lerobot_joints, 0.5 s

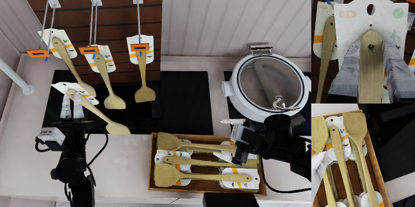R joints 44 97 -114 50 13 -28, 283 -31 347, 35 73 -59, 94 -31 16, 100. L joints 19 71 -50 -53 -12 -25, 338 392 487, 90 7 43, -3 -97 24, 24. Camera 72 161 1042, 42 2 -91, 3 -100 0
{"right_j1.pos": 44.5, "right_j2.pos": 97.3, "right_j3.pos": -114.2, "right_j4.pos": 50.1, "right_j5.pos": 13.1, "right_j6.pos": -27.7, "right_grip.pos": 99, "left_j1.pos": 19.1, "left_j2.pos": 70.9, "left_j3.pos": -50.4, "left_j4.pos": -53.2, "left_j5.pos": -11.8, "left_j6.pos": -24.7, "left_grip.pos": 24}

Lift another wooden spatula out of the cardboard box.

{"right_j1.pos": 34.7, "right_j2.pos": 98.7, "right_j3.pos": -121.5, "right_j4.pos": 73.4, "right_j5.pos": 32.3, "right_j6.pos": -48.5, "right_grip.pos": 100, "left_j1.pos": 29.8, "left_j2.pos": 84.1, "left_j3.pos": -64.3, "left_j4.pos": -52.1, "left_j5.pos": -19.2, "left_j6.pos": -14.8, "left_grip.pos": 0}
